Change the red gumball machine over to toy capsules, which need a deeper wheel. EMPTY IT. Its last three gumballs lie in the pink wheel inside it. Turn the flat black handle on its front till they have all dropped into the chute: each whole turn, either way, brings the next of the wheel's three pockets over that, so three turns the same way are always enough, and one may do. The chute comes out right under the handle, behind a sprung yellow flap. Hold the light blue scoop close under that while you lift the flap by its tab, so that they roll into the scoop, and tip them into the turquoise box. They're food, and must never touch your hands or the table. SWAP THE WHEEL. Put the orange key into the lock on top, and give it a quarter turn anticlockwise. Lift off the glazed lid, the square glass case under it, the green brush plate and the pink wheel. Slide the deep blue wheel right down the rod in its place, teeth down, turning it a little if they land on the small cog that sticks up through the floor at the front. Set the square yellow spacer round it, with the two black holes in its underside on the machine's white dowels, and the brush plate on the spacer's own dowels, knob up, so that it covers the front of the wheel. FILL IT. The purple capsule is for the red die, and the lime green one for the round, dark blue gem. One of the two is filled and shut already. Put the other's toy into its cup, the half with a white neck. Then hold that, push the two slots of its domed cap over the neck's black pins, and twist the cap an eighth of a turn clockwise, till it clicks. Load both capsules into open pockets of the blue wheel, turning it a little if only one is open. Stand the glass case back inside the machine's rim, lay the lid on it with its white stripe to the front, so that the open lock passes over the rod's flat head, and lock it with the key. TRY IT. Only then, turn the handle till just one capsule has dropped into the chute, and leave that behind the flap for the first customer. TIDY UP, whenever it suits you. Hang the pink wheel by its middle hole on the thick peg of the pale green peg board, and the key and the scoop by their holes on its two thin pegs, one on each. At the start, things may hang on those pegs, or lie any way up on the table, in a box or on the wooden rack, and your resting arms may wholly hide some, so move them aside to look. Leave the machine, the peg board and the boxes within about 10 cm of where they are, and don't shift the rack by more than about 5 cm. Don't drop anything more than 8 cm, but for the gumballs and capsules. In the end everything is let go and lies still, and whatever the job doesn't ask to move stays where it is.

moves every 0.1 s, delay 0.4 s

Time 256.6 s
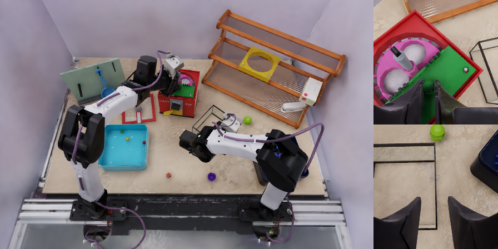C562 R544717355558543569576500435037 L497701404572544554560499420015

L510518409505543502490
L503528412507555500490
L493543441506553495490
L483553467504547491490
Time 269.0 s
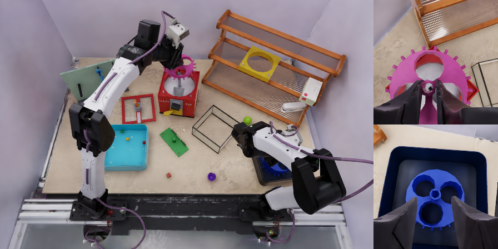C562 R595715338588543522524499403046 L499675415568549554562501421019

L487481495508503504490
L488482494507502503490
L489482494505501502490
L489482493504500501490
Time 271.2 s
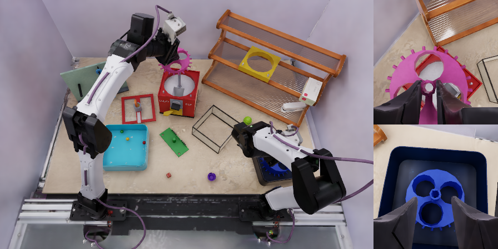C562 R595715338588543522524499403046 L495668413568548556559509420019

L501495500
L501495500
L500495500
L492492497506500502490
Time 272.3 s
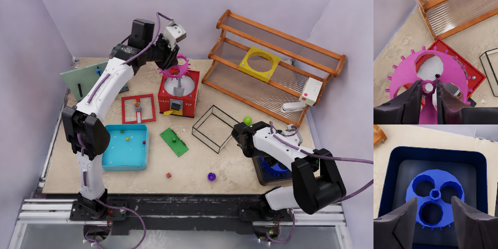C562 R595715338588543522524499403046 L493673411567550555556513419019

L459498489522503509490
L459498490523503509490
L460495490525504509490
L461494490526505510490
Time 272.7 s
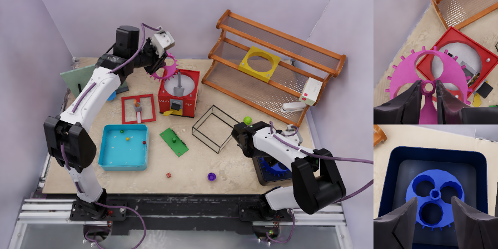C562 R595715338588543522524499403046 L480672407564545562553532421019

L457495488531507512490
L454496486536509514490
L445505480539509516490
L441510477540509518490
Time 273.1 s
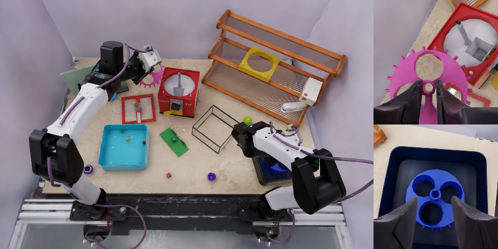C562 R595715338588543522524499403046 L469676403563541566548547426019

L439512475542510519490
L440512474543510521490
L442512473543511522490
L444513471543512524490
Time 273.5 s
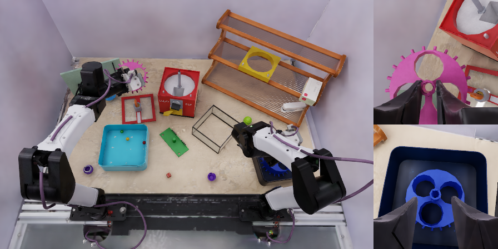C562 R595715338588543522524499403046 L450684396562529573535573441019

L445520471540511523490
L445531470535510523490
L449541478521504514490
L453543487510500507490
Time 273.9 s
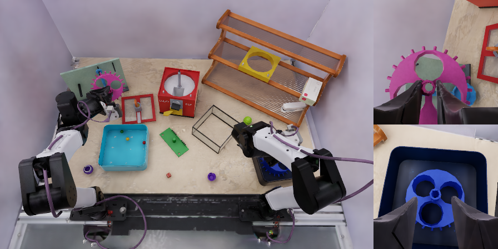C562 R595715338588543522524499403046 L427693388561514578519593469019

L471525502506500504490
L483511512504502503490
L492496516505502504490
L495495514504502503490
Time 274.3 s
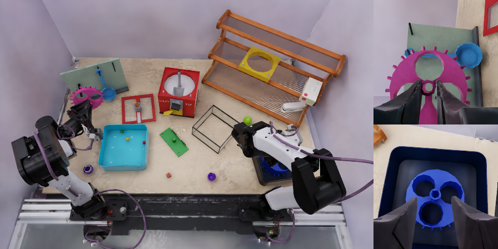C562 R595715338588543522524499403046 L407709382560506580507599487019

L499502506
L500506503
L500506502497500498490
L500505502497500498490
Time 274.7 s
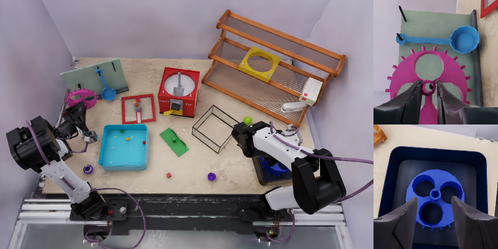C562 R595715338588543522524499403046 L402710385560504580503600492019

L500505502497500498490
L500506502497500497490
L500506501497500497490
L501506501497500498490
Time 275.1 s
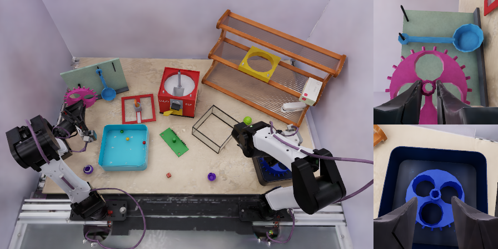C562 R595715338588543522524499403046 L402710386561504579502600494019

L501504500497500498490
L501502500
hold
hold
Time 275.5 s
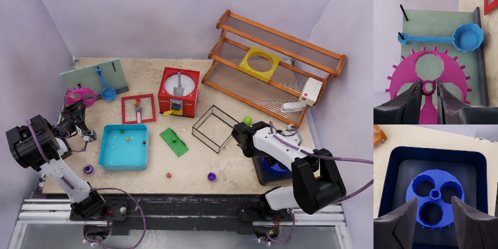C562 R595715338588543522524499403046 L401710386561504579502600494019

L500497501
L500497501
L499496501
L499497500
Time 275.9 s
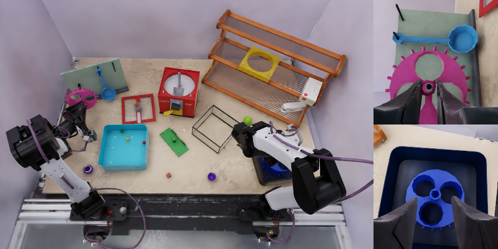C562 R595715338588543522524499403046 L402712386561505579504599490019

L499497500
L499497500
L499497500
L499498500
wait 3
L498500503
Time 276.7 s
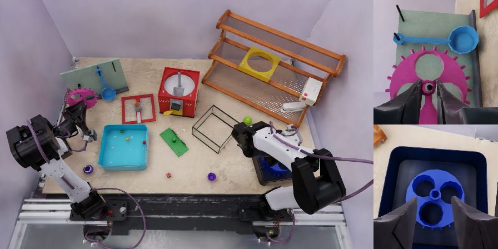C562 R595715338588543522524499403046 L402711386561505579504599491019

L497501505501499501490
L497501506
L497502508500498500490
L497504509
L498506509500499500490
L498507506
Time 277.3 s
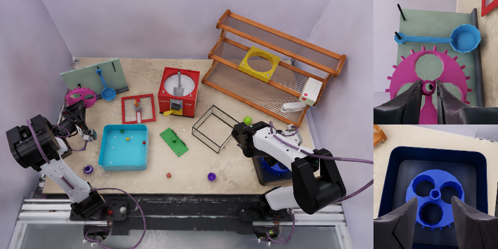C562 R595715338588543522524499403046 L401711387560505579503600492019

L499509503
L500509502
L499509502
L499509502
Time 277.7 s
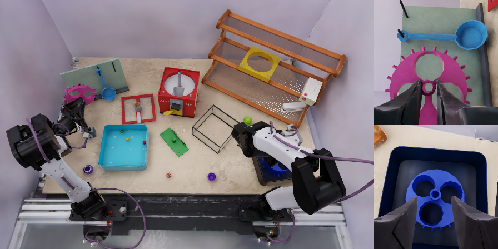C562 R595715338588543522524499403046 L400709389560504580501600494019

L500509502
L500507502
L499504502
L498502502
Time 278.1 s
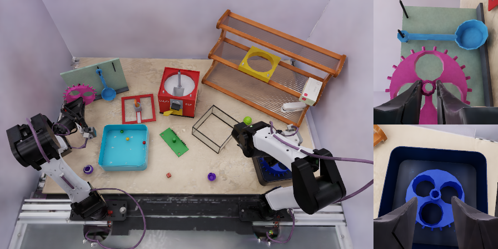C562 R595715338588543522524499403046 L401710389560504580501600494019

L498501502
L498501502
L497501504
L496501507
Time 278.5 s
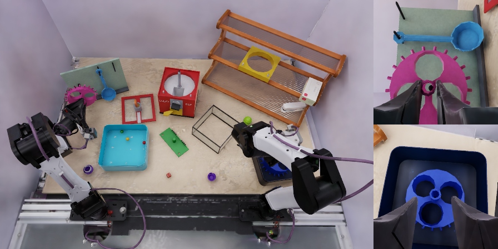C562 R595715338588543522524499403046 L401711389561504579502600493019

L497499505
L498499505
L498499504
L498499503
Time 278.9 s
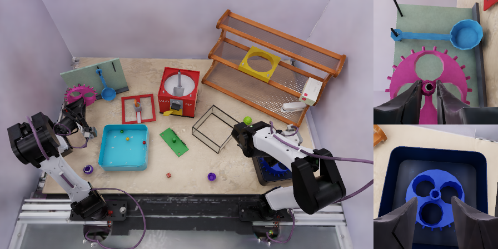C562 R595715338588543522524499403046 L400712390559505580503600492019

L498499504
L498499504
L498499503
L498499504
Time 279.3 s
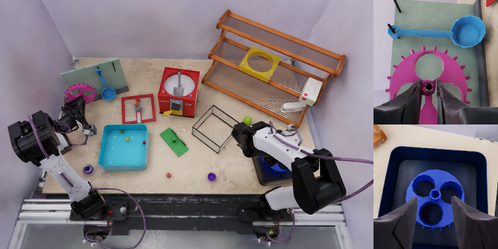C562 R595715338588543522524499403046 L399712393559505581503600492019

L498499504
L498499504
L498499504
L498499504
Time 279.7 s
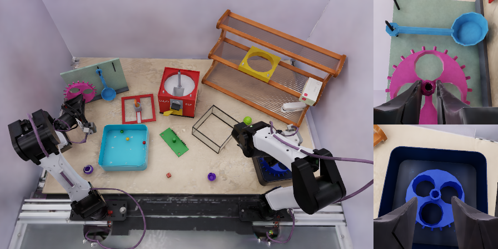C562 R595715338588543522524499403046 L398713395559505581503600492019

L498499503
L498500504
L498500504
L498499503
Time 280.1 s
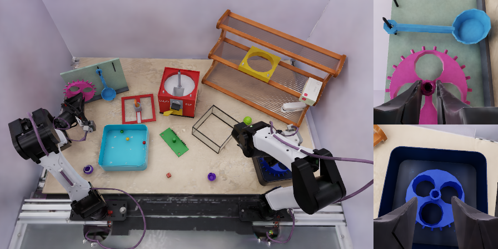C562 R595715338588543522524499403046 L397713397559505581503600492019

L498499503
L498500504
L498500503
hold
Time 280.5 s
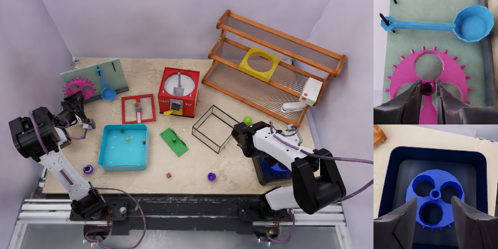C562 R595715338588543522524499403046 L396713399559505581503600492019

L500499498
L501499497
L501499497
L501499497
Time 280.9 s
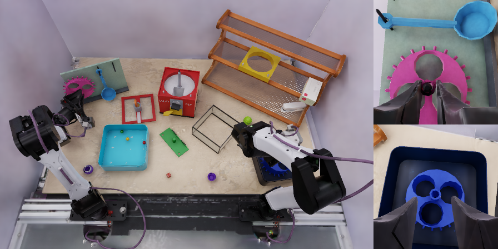C562 R595715338588543522524499403046 L395713401559505581503600492019

L501499497
L502499497
L502499498
L503499498
L503499498
L502499498
L501499499
hold
L500500500
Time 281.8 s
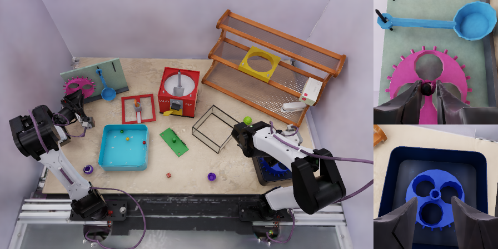C562 R595715338588543522524499403046 L396713401559505580503600492019

hold
hold
hold
L500500500500500500514
L500500500500500500512
L500500500500500500511
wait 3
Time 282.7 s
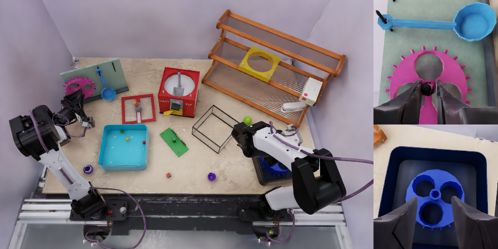C562 R595715338588543522524499403046 L396713401560505580503600492025

R504511501 L503499490
R508519502 L507499481
R511526502 L510498474
R508521502 L506493480
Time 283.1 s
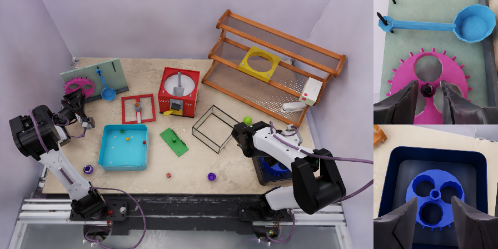C562 R595715338588543522524499403046 L396713401560505580503600492030

R505516505 L503493483
R503512506502498499500 L502493485
R505512504 L503495483
R505511502 L503494485
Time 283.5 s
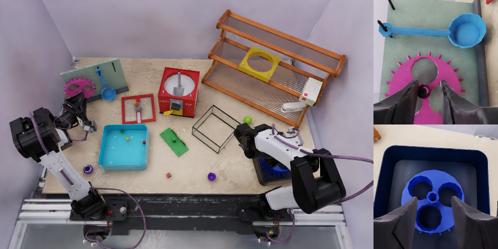C562 R598721337588544519522498403046 L399714395560506580504599490031

R505510502 L502493487
R505509501 L502494488
R505509501 L502495487
R505509501 L502495487
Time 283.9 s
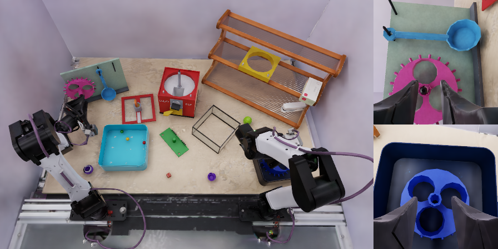C562 R598723339587544521523500403046 L400714392560506580504599490031

R504507501 L501495490
R503505500 L500495493
R502504499 L499495495
R502503499 L499496496
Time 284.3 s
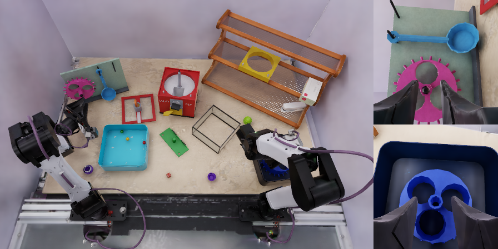C562 R599725339587544521523500403046 L402713389560505580504599490031

R503503498 L498497496
R503503498 L499497497
R502502498 L499498498
hold
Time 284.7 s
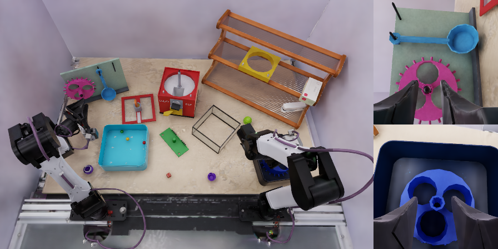C562 R599726340587544521523501403046 L402713388560505580504599491031

hold
hold
hold
hold
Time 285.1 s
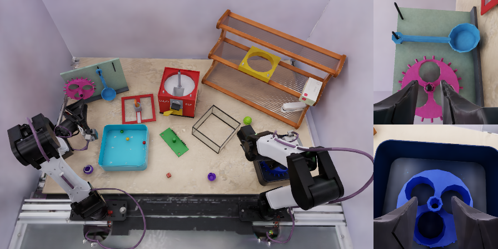C562 R600727339587543522524500403046 L402712387560505580503600492031

R500501499500500500460
R500500500500500500460
R500500500500500500466
R500500500500500500481
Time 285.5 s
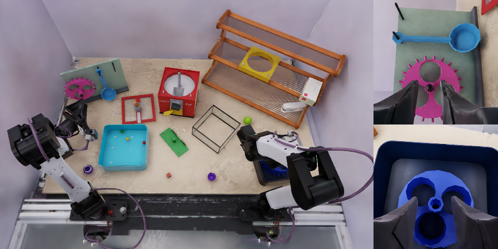C562 R600727339588543522524500403046 L402712387560505580503600492031

R500500500500500500481
R500500500500500500481
R502493495496500499490
R504485489493500498490
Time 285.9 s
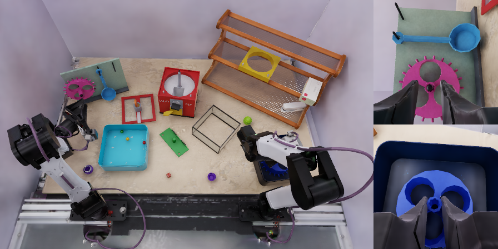C562 R600727339588543522524500403019 L402712387560505580503600492031

R504471488493500497490
R503457489494500498490
R489446507498495499490
R477442519500490500490
R461444531499483500490
R451446536498479499490
